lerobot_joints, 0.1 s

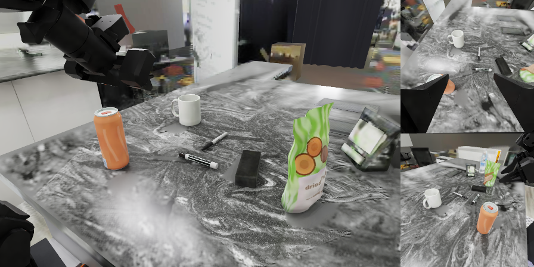R joints 12 62 64 -46 -1 -1, 305 67 240, 71 16 -69, 22 -97 0, 86. Camera 27 -372 373, 66 60 -45, 66 -75 -3
{"j1.pos": 11.9, "j2.pos": 62.1, "j3.pos": 64.3, "j4.pos": -46.0, "j5.pos": -0.7, "j6.pos": -0.8, "grip.pos": 100}

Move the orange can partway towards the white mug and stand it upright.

{"j1.pos": 23.3, "j2.pos": 58.3, "j3.pos": 57.5, "j4.pos": -45.6, "j5.pos": -0.3, "j6.pos": -0.3, "grip.pos": 100}
